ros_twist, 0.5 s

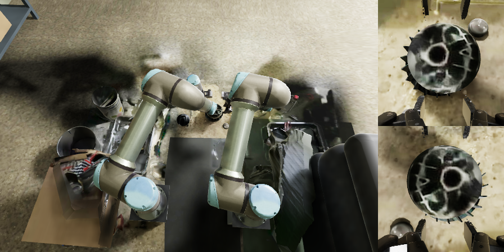R 694 -166 101, 0 24 -97, 100 -1 0, 52. L 695 -18 102, 0 -28 -96, -100 0 0, 52. Camera -141 38 1413, 46 3 -89, 6 -100 0

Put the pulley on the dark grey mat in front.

right_twist: {linear: {x: 0.000, y: 0.010, z: -0.042}, angular: {x: 0.00, y: 0.00, z: 0.00}}
right_gripper: {position: 0.053}
left_twist: {linear: {x: 0.000, y: -0.010, z: -0.042}, angular: {x: 0.00, y: 0.00, z: 0.00}}
left_gripper: {position: 0.053}
